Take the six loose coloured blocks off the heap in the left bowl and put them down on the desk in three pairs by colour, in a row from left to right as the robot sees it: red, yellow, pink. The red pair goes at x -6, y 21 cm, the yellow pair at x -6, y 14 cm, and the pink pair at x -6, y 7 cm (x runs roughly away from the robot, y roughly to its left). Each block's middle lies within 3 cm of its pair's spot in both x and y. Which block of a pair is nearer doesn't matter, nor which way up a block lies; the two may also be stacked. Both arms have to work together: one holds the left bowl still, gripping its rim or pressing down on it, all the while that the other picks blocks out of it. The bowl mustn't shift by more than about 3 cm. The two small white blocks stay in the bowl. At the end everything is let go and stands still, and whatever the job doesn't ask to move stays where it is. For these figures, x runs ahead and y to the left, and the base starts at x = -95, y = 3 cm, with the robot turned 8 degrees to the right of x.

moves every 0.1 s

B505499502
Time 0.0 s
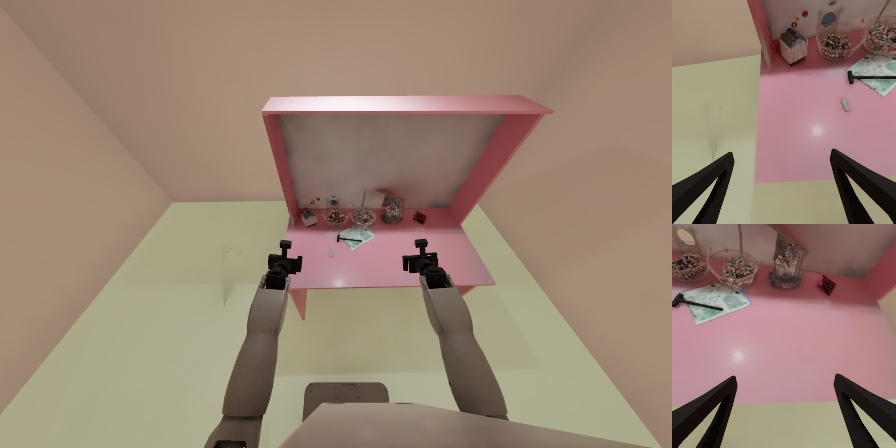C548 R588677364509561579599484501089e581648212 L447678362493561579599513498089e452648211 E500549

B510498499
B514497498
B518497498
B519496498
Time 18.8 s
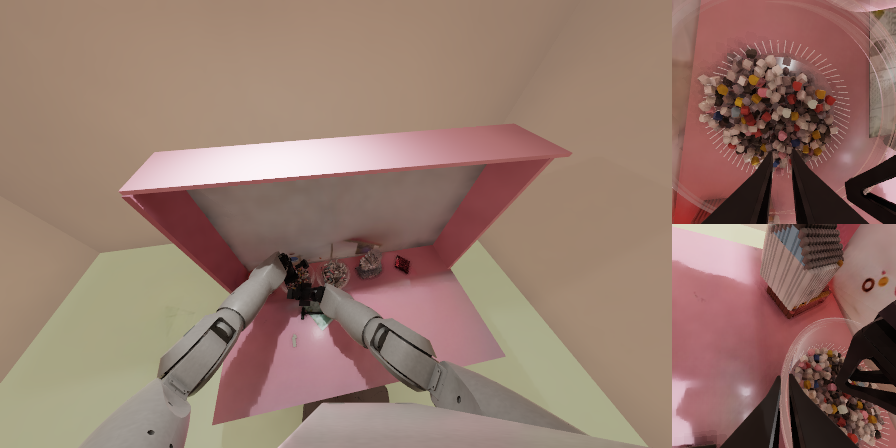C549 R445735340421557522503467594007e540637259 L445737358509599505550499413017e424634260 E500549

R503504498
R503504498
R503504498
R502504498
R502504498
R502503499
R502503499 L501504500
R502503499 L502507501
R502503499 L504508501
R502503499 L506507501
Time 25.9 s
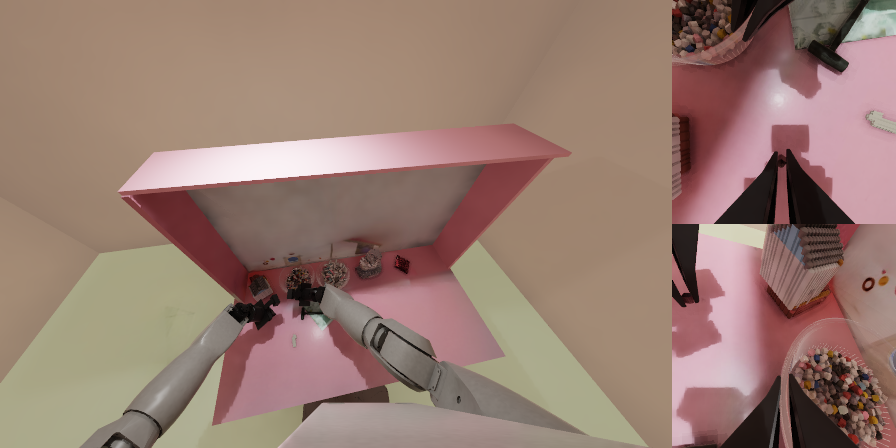C549 R445735339421557522503467594007e540637259 L428737316536590524556500417008e397632210 E500549

R502502500 L503515495
R502502500 L501515496
R502502500 L502515496
R502502500 L501513497
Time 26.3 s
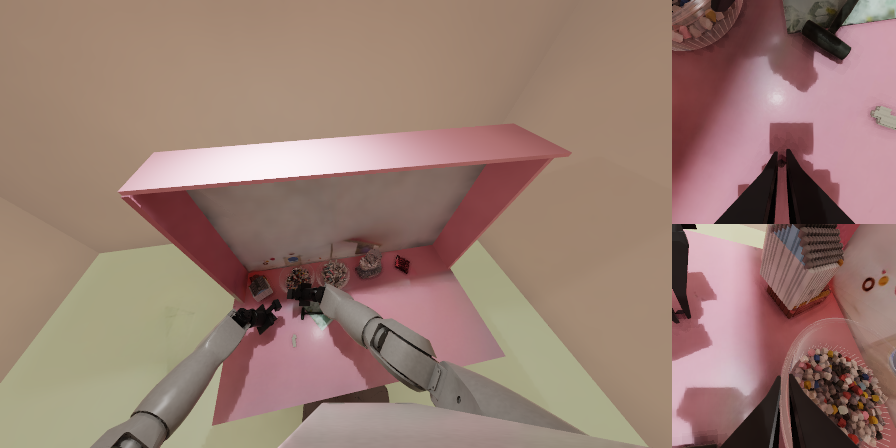C549 R445735339421557522503467594007e540637259 L429743313536590524557500418008e400634209 E500549

R502502500 L502509499
R502502500 L501507501
R502502500 L501506501
R502502500 L501507501
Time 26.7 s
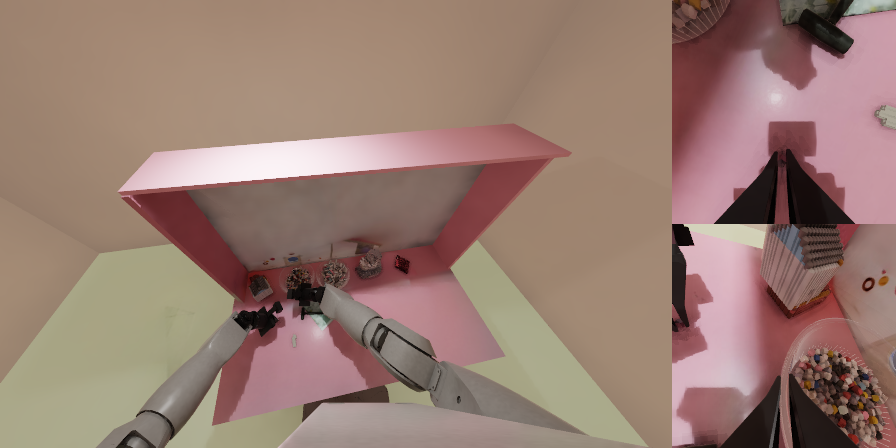C549 R445735339421557522503467594007e540637259 L430746312536590524557500418008e401635210 E500549

R502502500 L501507500
R502502500 L501506500
R502502500 L500502501500500500514
R502502500 L500500502500500500508
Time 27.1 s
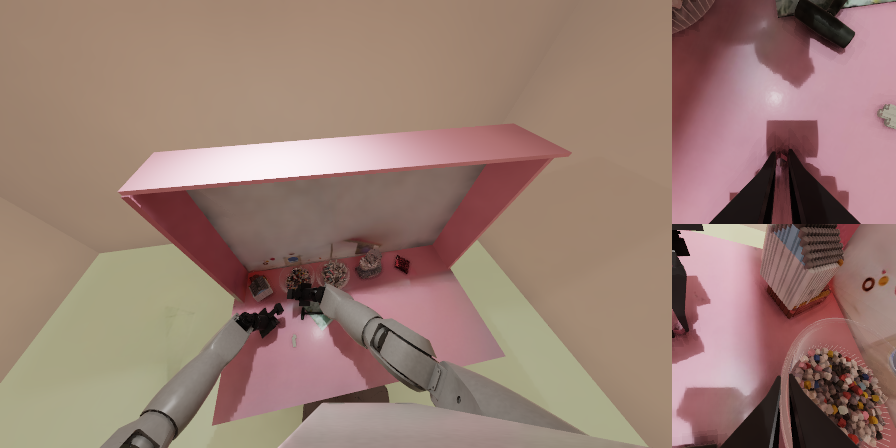C549 R445735339421557522503467594007e540637259 L430748311536590524557499418014e402636210 E500549

R502502500 L499499503
R502502500 L499499503
R502502500 L499499503
R502502500
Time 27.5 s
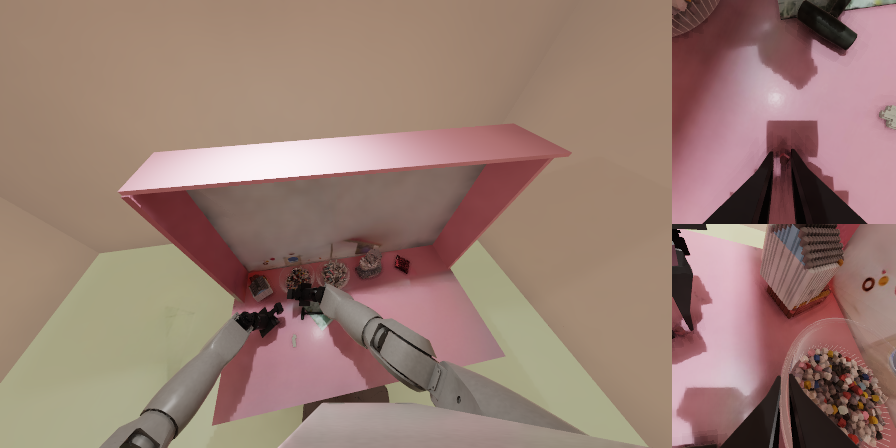C549 R445735339421557522503467594007e540637259 L430748312536590525557500418016e402636210 E500549

R502502500
R502502500
R502502500
R502502500
R502502500
R502502500
R502502500
R502502500
R502502500 L500486500
R502502500 L499472501
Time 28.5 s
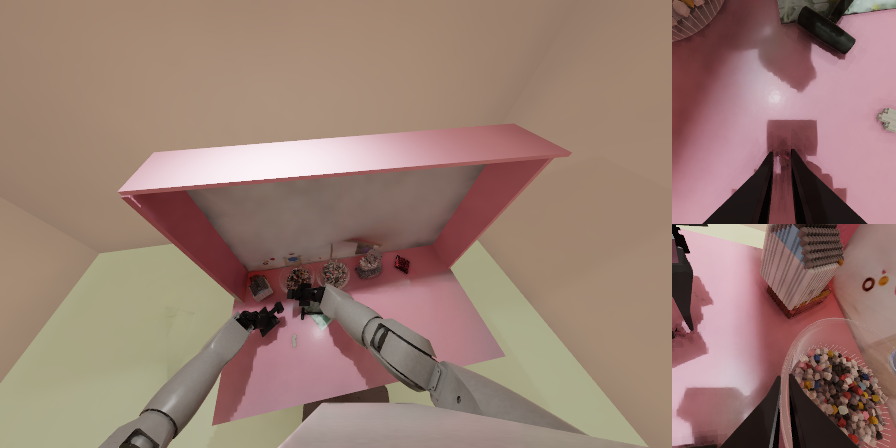C549 R445735339421557522503467594007e540637259 L431745312537590524557499418016e401635210 E500549

R502502500 L497463504
R502502500 L489464506
R502502500 L488466508
R502502500 L490467509
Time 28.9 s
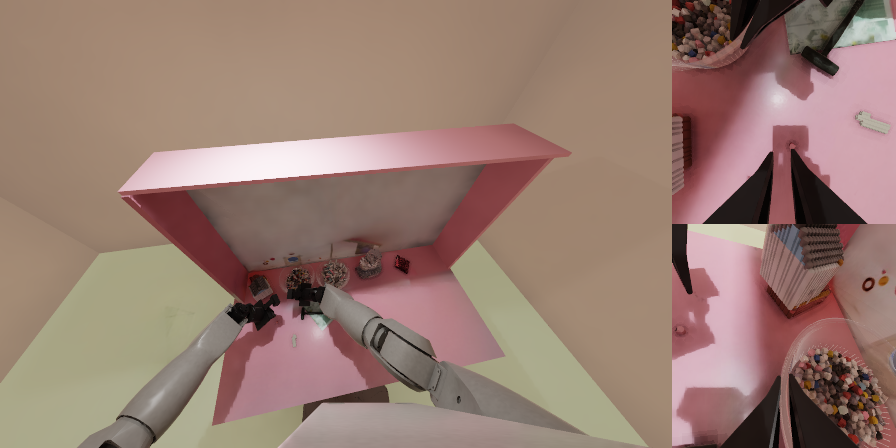C549 R445735339421557522503467594007e540637259 L429731316536590525557500418016e395630208 E500549

R502502500 L491468512
R502502500 L489468514
R502502500 L489469517
R502502500 L491469520
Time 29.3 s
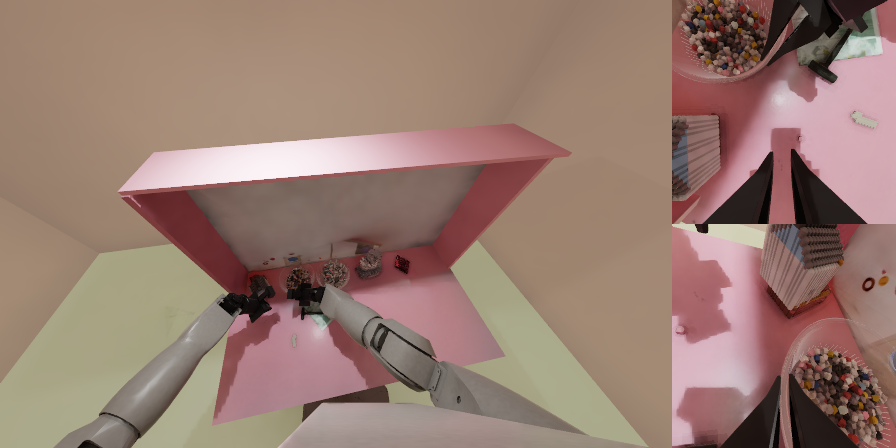C549 R445735339421557522503467594007e540637259 L426720320536590524557499418016e390626210 E500549

R502502500 L498474528
R502502500 L503480532
R502502500 L510491536500499502500
R502502500 L517503534498499504500
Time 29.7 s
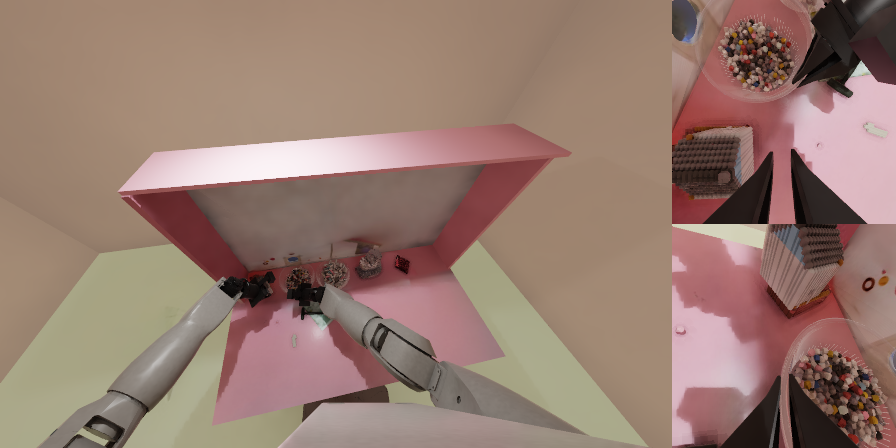C549 R445735339421557522503467594007e540637259 L426713333533591524557500418016e391627219 E500549

R502502500 L524509531496499504500
R502502500 L525508532496498504500
R502502500 L521507535497497505500
R502502500 L520507535497498505500
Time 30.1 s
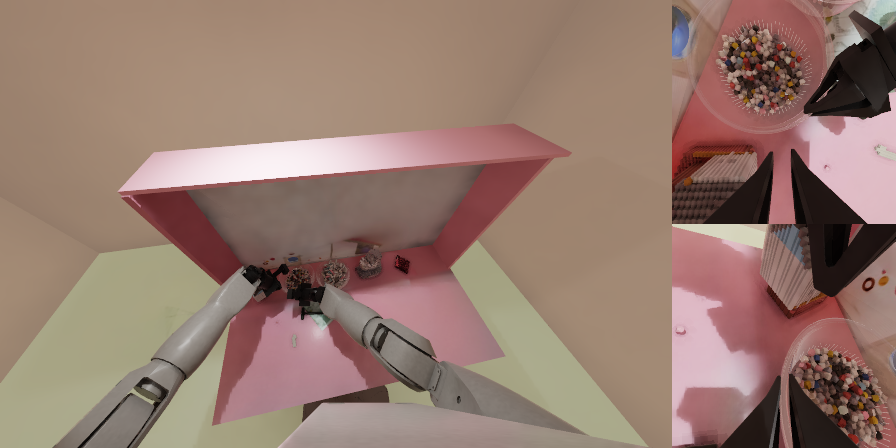C549 R445735339421557522503467594007e540637259 L434719343526595518559499419016e401632233 E500549

R502502500 L521507534497498505500
R502502500 L522507533497498505500
R502502500 L523508532496498505500
R502502500 L523509532496498505500
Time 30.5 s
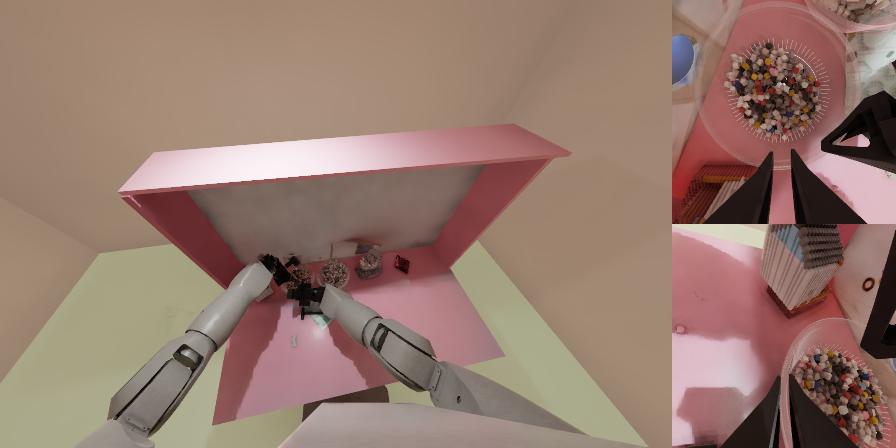C549 R445735339421557522503467594007e540637259 L441724355517598513561500421016e412634247 E500549

R502502500 L522511532497498504500
R502502500 L521512528497498504500
R502502500 L515509518498499503500
R502502500 L512509512499500501500
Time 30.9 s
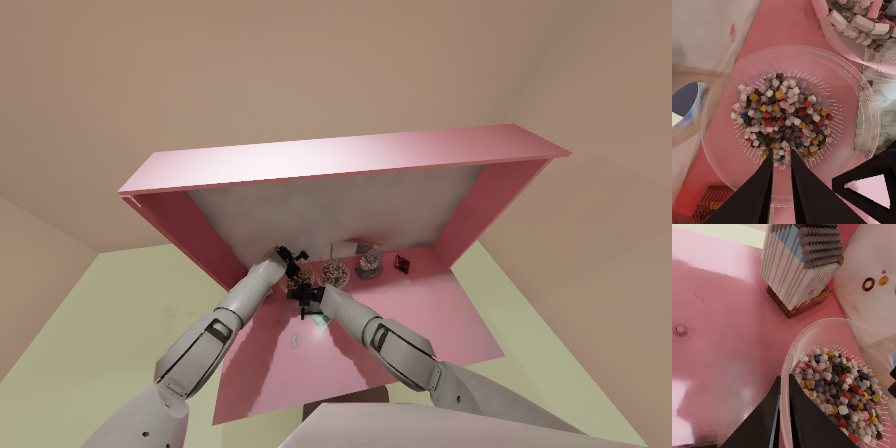C549 R445735339421557522503467594007e540637259 L449728364512599509563500422016e424634260 E500549

R502502500 L508512508499500501500
R502502500 L504515506498499502500
R502502500 L506512506
R502502500 L510508507500500501500
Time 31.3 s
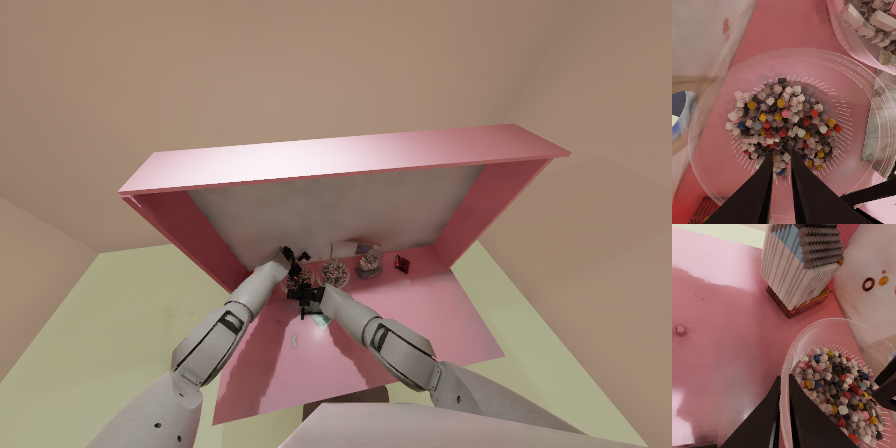C549 R445735339421557522503467594007e540637259 L449733365510599507564499423016e429633264 E500549

R502502500 L508505506
R502502500 L506505505
R502502500 L504506504
R502502500 L503506503499500501500
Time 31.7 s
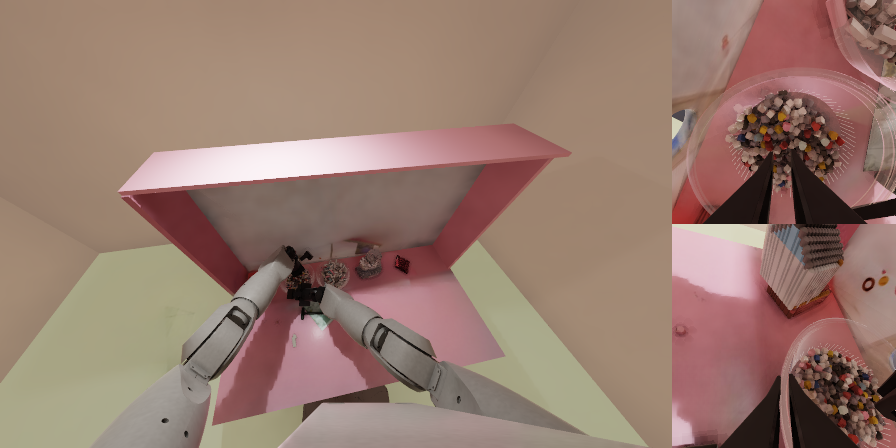C549 R445735339421557522503467594007e540637259 L451735367509599507564500423016e433633267 E500549

R502502500 L504505503e514501506
R502502500 L505502504e511501503
R502502500 L507501501
R502502500 L503502498
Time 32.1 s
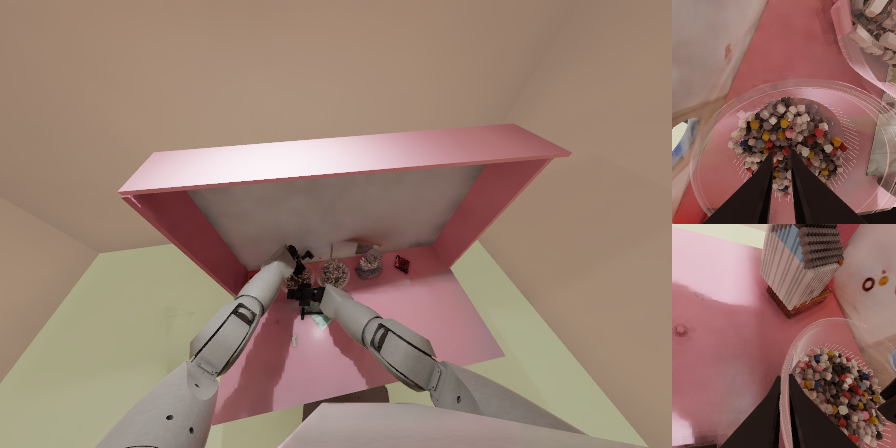C549 R445735339421557522503467594007e540637259 L452736369508599507563500423016e437633268 E500549

R502502500 L500501498
R502502500
R502502500
R502502500
R502502500
R502502500 L502506499
R502502500 L503509499
R502502500 L504509499
